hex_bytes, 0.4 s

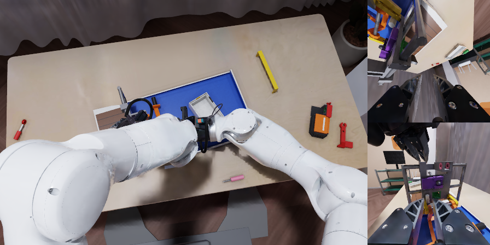R -82 885 260, -99 16 -6, -6 3 100, 18. L -201 790 234, -70 67 25, -46 -15 -88, 22. Camera 999, 0 95 32, 100 0 0

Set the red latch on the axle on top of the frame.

7EA7D05827BE54A859CD3800800800800800800BF6
